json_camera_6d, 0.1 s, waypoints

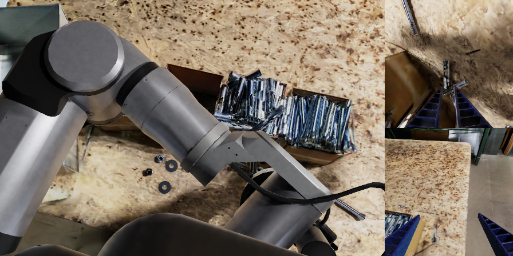R 389 -39 568, 1 -63 77, 100 3 1, 103. L 143 108 676, 21 8 97, -70 71 9, 22. Camera 737, 0 -26 -97
{"right": {"position": [0.389, -0.039, 0.568], "rotation": [0.035, -0.774, -0.632, 0.999, 0.034, 0.013], "gripper": 0.103}, "left": {"position": [0.143, 0.108, 0.676], "rotation": [0.687, 0.696, -0.207, -0.695, 0.713, 0.091], "gripper": 0.022}}

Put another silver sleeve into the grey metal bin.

{"right": {"position": [0.389, -0.039, 0.568], "rotation": [0.035, -0.774, -0.632, 0.999, 0.034, 0.013], "gripper": 0.103}, "left": {"position": [0.149, 0.109, 0.687], "rotation": [0.683, 0.703, -0.199, -0.700, 0.708, 0.095], "gripper": 0.021}}
